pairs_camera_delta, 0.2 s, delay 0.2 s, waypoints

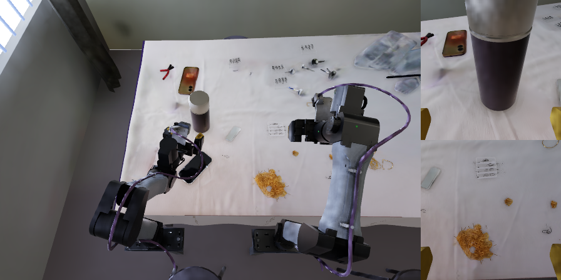R 305 -23 727, 1 -1 100, 100 3 -1, 93. L -91 -31 937, 29 -67 68, 95 26 -14, 93. Camera 950, -1 -46 -89

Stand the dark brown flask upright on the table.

L: position x=+11 y=-15 z=-6 rotation rx=+8.6 ry=+2.9 rz=-1.3
